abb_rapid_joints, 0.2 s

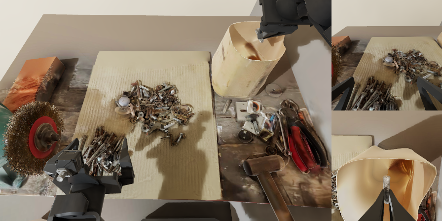R joints -74 4 47 -31 -45 -18 79, 698 -130 206, 28 2 -96, 2 -100 -1, 7. L joints -1 -5 3 113 4 0 -42, 446 240 142, 94 3 -33, 2 -100 -2, 99. Camera 355 109 507, 42 -2 -91, 0 -100 1
T_ROB_R: MoveAbsJ [-74.1,3.5,47.3,-30.8,-45.2,-18.3,78.9], vmax, fine, tool0;
T_ROB_R: g_MoveTo 7.0;
T_ROB_L: MoveAbsJ [-1.1,-5.2,2.6,113.2,4.4,0.2,-41.5], vmax, fine, tool0;
T_ROB_L: g_MoveTo 98.9;

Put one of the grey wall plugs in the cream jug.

T_ROB_R: MoveAbsJ [-75.6,1.5,47.4,-26.6,-45.1,-16.3,76.7], vmax, fine, tool0;
T_ROB_R: g_MoveTo 2.3;
